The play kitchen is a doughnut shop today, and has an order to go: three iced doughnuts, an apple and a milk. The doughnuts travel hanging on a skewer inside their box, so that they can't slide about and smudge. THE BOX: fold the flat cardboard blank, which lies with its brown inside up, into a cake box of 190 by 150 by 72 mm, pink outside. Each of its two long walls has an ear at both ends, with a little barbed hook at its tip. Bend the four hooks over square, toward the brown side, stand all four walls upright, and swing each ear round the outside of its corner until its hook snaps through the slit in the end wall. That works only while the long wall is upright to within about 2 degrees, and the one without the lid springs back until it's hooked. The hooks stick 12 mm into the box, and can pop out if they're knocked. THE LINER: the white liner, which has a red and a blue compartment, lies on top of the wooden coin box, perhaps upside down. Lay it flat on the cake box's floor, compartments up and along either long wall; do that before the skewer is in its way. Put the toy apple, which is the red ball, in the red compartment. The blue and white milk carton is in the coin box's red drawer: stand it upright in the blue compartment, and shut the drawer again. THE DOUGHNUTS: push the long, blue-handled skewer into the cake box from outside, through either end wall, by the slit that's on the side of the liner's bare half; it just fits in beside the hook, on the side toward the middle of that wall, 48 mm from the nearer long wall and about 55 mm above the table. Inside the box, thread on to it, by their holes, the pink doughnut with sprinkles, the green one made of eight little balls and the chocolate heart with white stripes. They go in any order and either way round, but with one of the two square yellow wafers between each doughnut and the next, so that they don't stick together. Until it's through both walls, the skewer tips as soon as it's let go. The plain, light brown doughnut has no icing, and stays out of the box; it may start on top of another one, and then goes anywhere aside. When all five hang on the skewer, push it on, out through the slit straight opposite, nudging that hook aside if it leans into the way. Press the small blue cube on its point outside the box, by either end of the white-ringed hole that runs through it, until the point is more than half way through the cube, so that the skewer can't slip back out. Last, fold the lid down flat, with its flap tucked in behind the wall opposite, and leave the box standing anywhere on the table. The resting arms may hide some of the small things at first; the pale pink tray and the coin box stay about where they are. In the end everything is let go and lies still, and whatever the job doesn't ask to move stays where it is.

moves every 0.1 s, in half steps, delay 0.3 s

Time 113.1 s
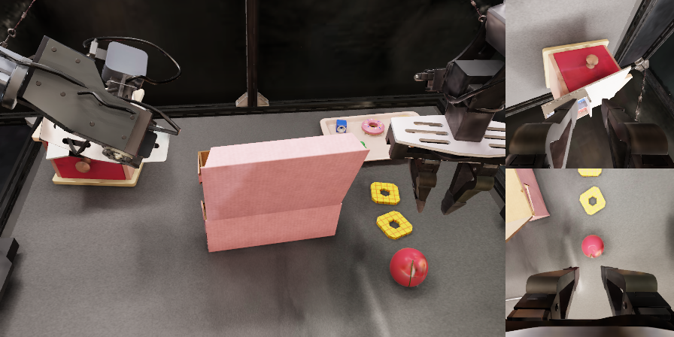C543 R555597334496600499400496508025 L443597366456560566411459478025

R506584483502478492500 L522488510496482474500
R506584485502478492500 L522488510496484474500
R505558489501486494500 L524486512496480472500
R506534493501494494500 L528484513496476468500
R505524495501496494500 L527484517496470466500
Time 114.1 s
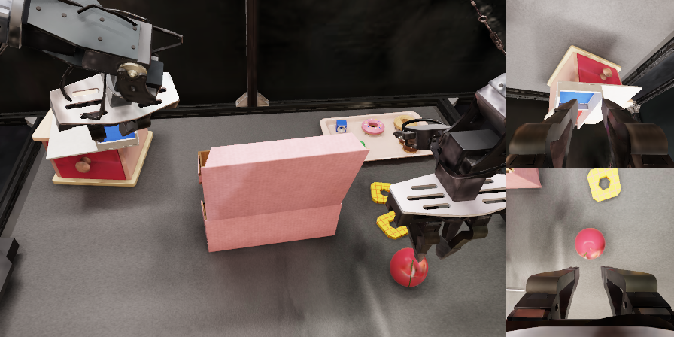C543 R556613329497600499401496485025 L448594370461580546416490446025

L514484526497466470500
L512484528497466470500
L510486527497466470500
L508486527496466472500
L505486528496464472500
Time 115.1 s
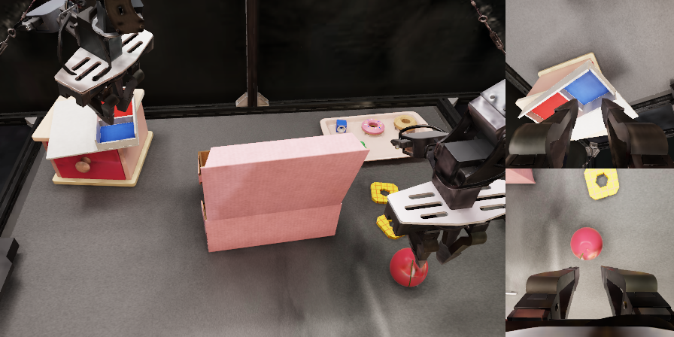C543 R557615328500600500401500484025 L447592378476595519460508409025

L497490528497464477500
L497492528496464476500
L496492526495462478500
L494494523495464480500
L500492518499476485500
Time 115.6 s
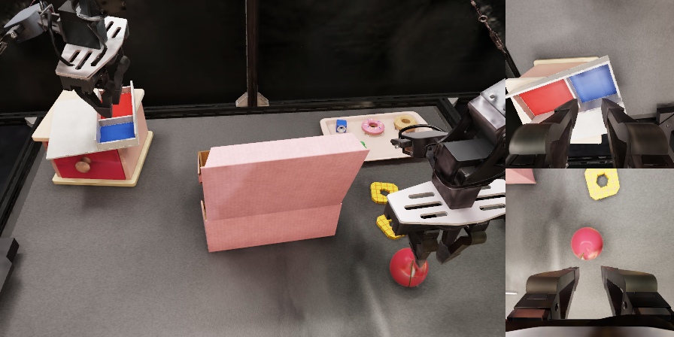C543 R557614328500600500401500484025 L445592382486599508491507401025

L500494516501484488500
L501496515500488492500
L497500514499488494500
L496500516499488494500
L497502514499488494500
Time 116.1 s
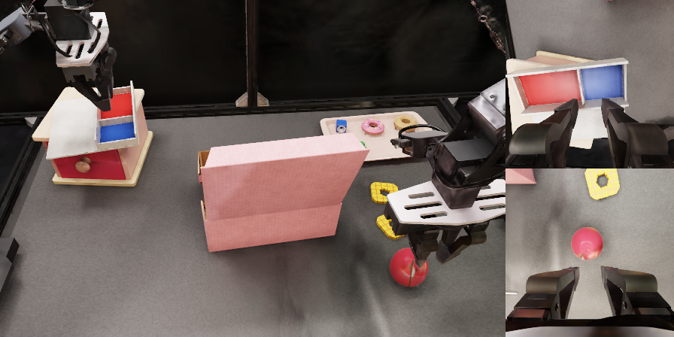C543 R557614328499600500401499484025 L443592385495600503514503401025

L495502513499488494500
L500502510499492496500
L502500507
L505500505
L505500505
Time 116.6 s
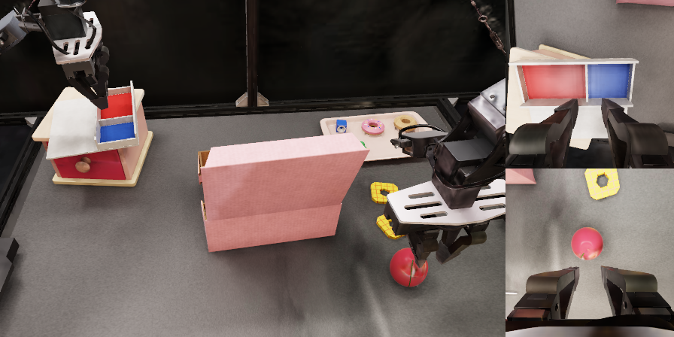C543 R557614328499600500401499484025 L441593387498600500524501403025

L504500507
L504500507
L504500507
L505500505
L505498505
L503498503
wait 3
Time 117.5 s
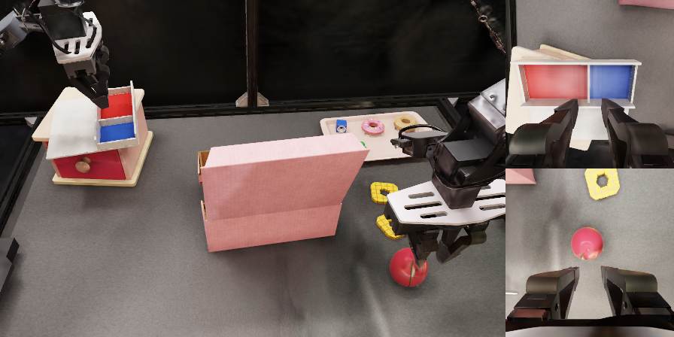C543 R557614328499600500401499484025 L441593387499600500525500403025

hold
L500504500
L502508500
L500522500
L499532498
L495536495
L496528493
L496524493
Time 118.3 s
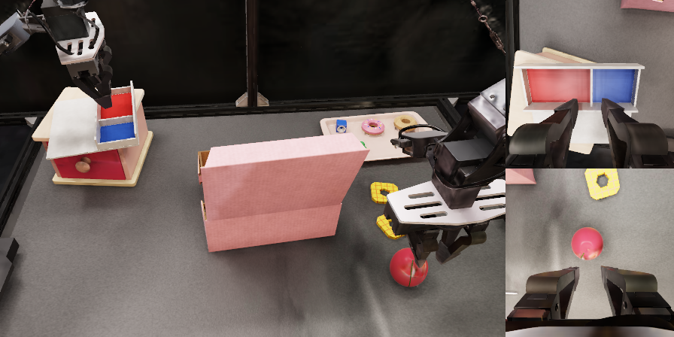C543 R557614328499600500401499484025 L442594389500600501525501403025

L496524493
L496524493
L496526493
L494526492
L495522495
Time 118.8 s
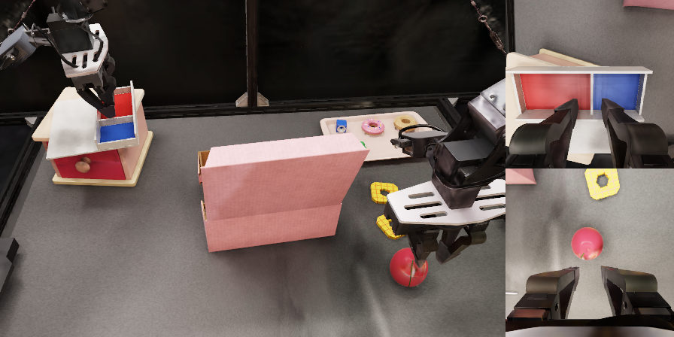C543 R557614328499600500401499484025 L442598389500600502525502403025

L494516492
L494512492
L494510492
L493508494
L493508494
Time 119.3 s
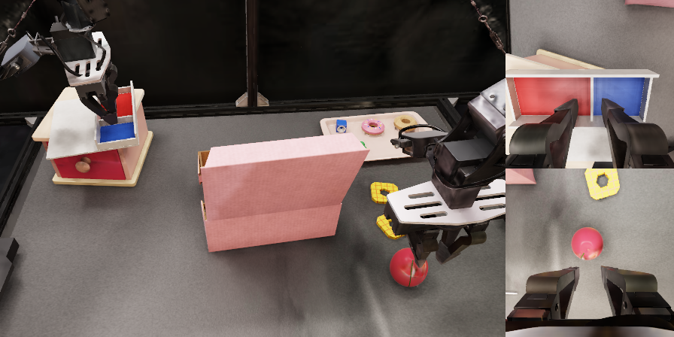C543 R557614328499600500401499484025 L442601389500600502525502403025

L493508494
L495504495
L497502497
hold
hold
hold
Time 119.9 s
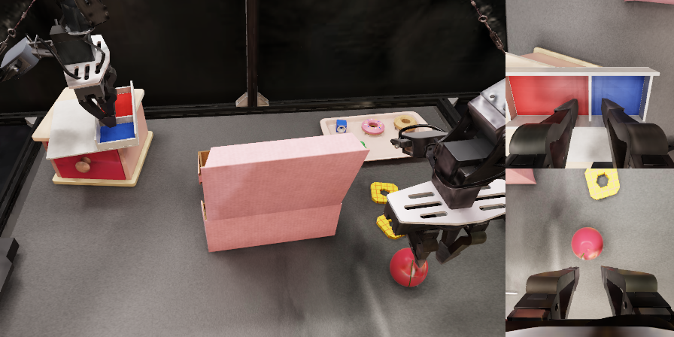C543 R557614328499600500401499484025 L441602388499600501525501403025

hold
L500500500500502500474
L500500500500502500474
L502498500500500498487
hold
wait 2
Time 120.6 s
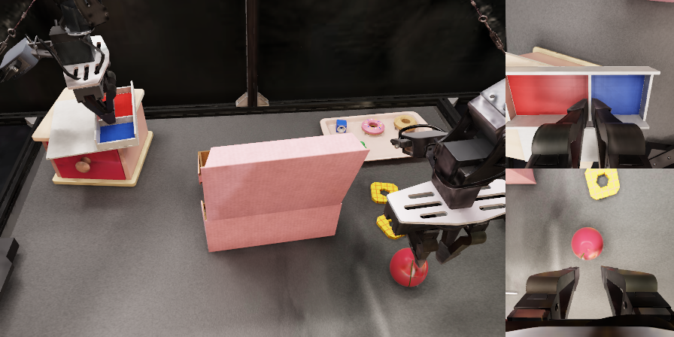C543 R557614328499600500401499484025 L441602388499600501524501403003

L507474496
L514448493502502500498
L536446486502518499498
L554452480505532497498
L563470476505542497498
L564482475502546499498
L563492476502546499498
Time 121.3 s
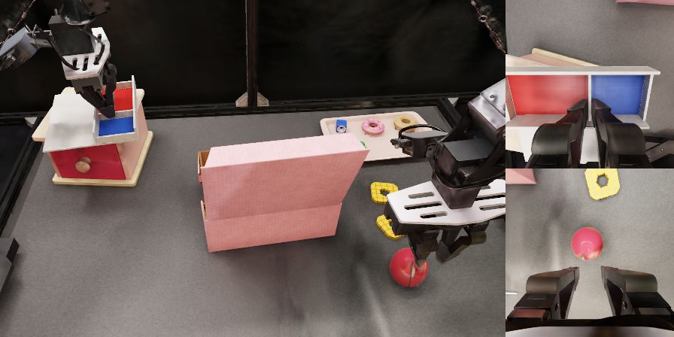C543 R557614328499600500401499484025 L443598386498600499519500402003

L563498476502546499498
L565498477502546499498
L565500477502546499498
L565500477502546499498
L566500475502546499498
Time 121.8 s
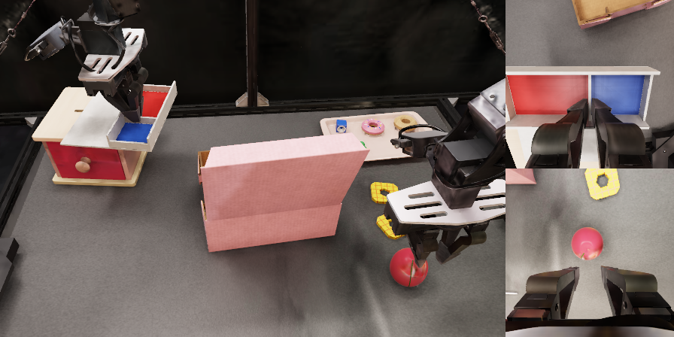C543 R557614328499600500401499484025 L456596380499600500486500401003

L566500475502546499498
L566500475503546497498
L565500477503546497498
L565500477503546497498
L566500475503546497498
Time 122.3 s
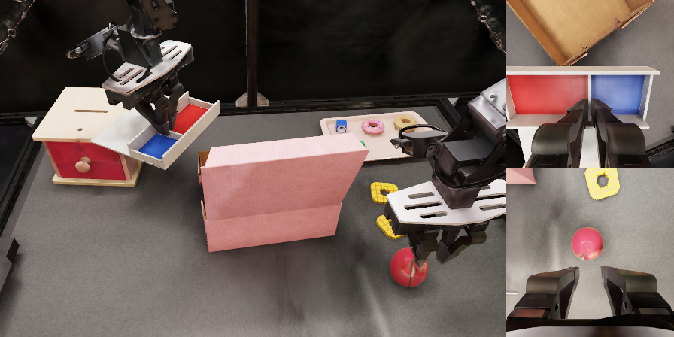C543 R557614328499600500401499484025 L468598374499600500452499412003

L566500473503546497498
L566502473503546497498
L566500473503546497498
L566502473503546497498
L566502473503546497498
